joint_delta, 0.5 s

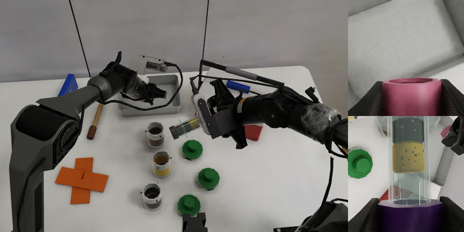R joints 36 71 -48 6 32 -87, 268 -105 239, 49 43 -76, 71 31 63, 46. L joints -30 119 -87 7 31 -15, 457 53 117, 45 -22 -87, -37 -93 4, 42. Camera -211 34 919, 58 -6 -81, -10 -99 0

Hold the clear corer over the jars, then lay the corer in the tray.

R500500500500500500454 L497675268569598377458
